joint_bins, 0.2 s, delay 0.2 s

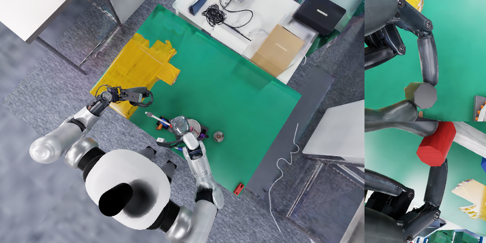R joints -39 -11 60 -84 54 22 -9, 343 35 154, 9 31 -95, 57 76 31, 18, tips 69 131 57, 54 126 141, 33 96 74, 11 104 76, -12 113 68. L joints -9 23 -7 -100 4 -38 14, 366 198 214, -10 -87 -49, -97 19 -15, 16, tips 44 -128 81, 5 -127 145, -10 -96 73, -31 -98 75, -50 -97 68. Camera 291 -68 1117, 11 7 -99, 59 -80 1

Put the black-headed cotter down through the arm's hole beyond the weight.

128 128 128 128 128 128 128 22 128 128 128 128 128 128 128 128 128 128 128 128 128 128 128 127 128 128 129 130 127 129 17 128 128 128 128 128 128 128 128 128 128 128 128 128 128 128
